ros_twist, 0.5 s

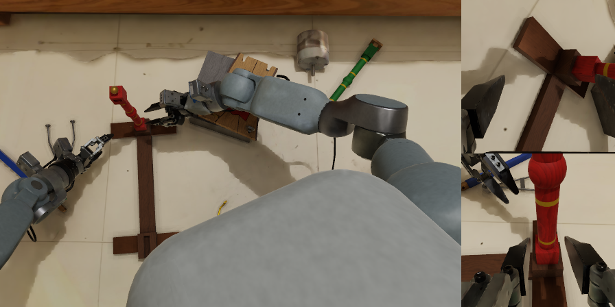R 501 85 121, 28 81 -51, 95 -32 0, 34. L 490 226 80, 40 -59 -70, 17 -70 69, 82. Camera 93 13 1203, 20 -9 -98, -41 -91 0

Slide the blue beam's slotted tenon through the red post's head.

right_twist: {linear: {x: 0.000, y: 0.000, z: 0.000}, angular: {x: 0.00, y: 0.00, z: 0.00}}
right_gripper: {position: 0.035}
left_twist: {linear: {x: 0.018, y: 0.138, z: -0.011}, angular: {x: 0.41, y: 0.01, z: 0.17}}
left_gripper: {position: 0.057}
